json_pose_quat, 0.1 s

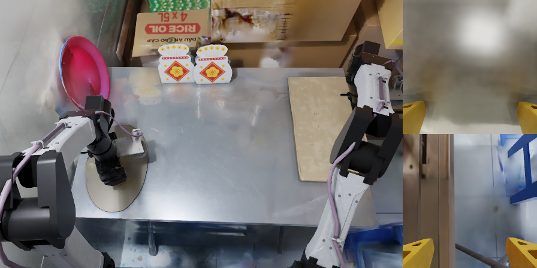R 477 -489 15, -2 -49 -87, -100 2 1, 61. L 307 251 17, -1 1 -100, -93 -37 0, 78. Camera -12 -27 825, 46 4 -89, 1 -100 -4
{"right": {"position": [0.477, -0.489, 0.015], "rotation": [0.185, 0.680, -0.688, 0.174], "gripper": 0.061}, "left": {"position": [0.307, 0.251, 0.017], "rotation": [0.002, -0.829, 0.560, 0.004], "gripper": 0.078}}

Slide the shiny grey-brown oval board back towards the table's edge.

{"right": {"rotation": [0.184, 0.680, -0.688, 0.175]}, "left": {"position": [0.304, 0.246, 0.017], "rotation": [-0.025, -0.845, 0.534, -0.025], "gripper": 0.079}}
